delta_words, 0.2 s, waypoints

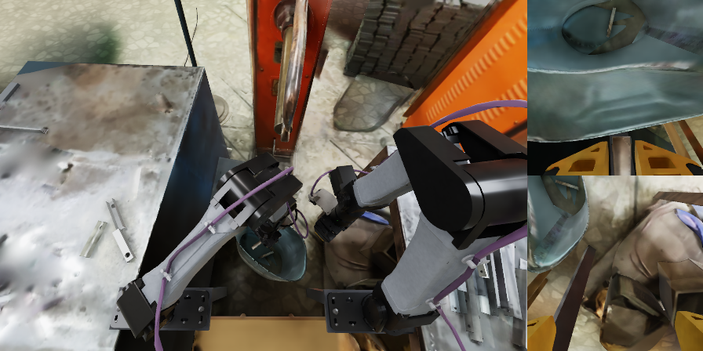R 207 683 160, 0 100 0, 77 0 64, 73. L -2 827 141, -7 99 -14, 63 -7 -78, 13. Camera 560, -1 90 43, 100 1 0

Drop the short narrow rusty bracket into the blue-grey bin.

R right 0 open 1 L right 30 down 39 tipaway 7 cw 4 tipright 4 close 13
